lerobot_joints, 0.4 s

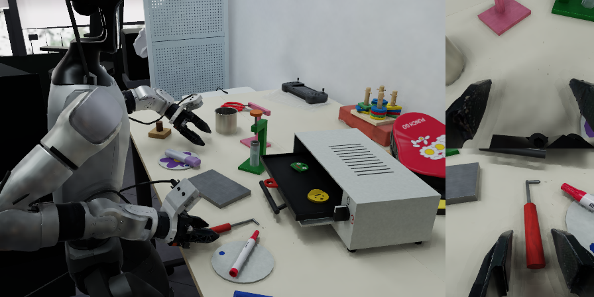R joints 42 -21 19 -41 7 12 -5, 183 -129 16, 88 19 -43, 20 -98 -1, 39. L joints -5 52 15 8 -21 26 -53, 305 293 32, 69 -43 -58, -53 -84 -1, 83. Camera -17 -776 510, 30 85 -42, 94 -33 0
{"right_j1.pos": 41.8, "right_j2.pos": -20.7, "right_j3.pos": 18.9, "right_j4.pos": -41.0, "right_j5.pos": 7.3, "right_j6.pos": 12.0, "right_j7.pos": -4.9, "right_grip.pos": 47, "left_j1.pos": -5.3, "left_j2.pos": 52.0, "left_j3.pos": 14.5, "left_j4.pos": 8.4, "left_j5.pos": -20.7, "left_j6.pos": 26.2, "left_j7.pos": -53.2, "left_grip.pos": 100}

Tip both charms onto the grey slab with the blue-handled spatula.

{"right_j1.pos": 52.5, "right_j2.pos": -24.1, "right_j3.pos": 18.1, "right_j4.pos": -49.2, "right_j5.pos": 6.8, "right_j6.pos": 9.1, "right_j7.pos": -5.0, "right_grip.pos": 48, "left_j1.pos": -5.3, "left_j2.pos": 52.0, "left_j3.pos": 14.5, "left_j4.pos": 8.4, "left_j5.pos": -20.7, "left_j6.pos": 26.2, "left_j7.pos": -53.2, "left_grip.pos": 100}
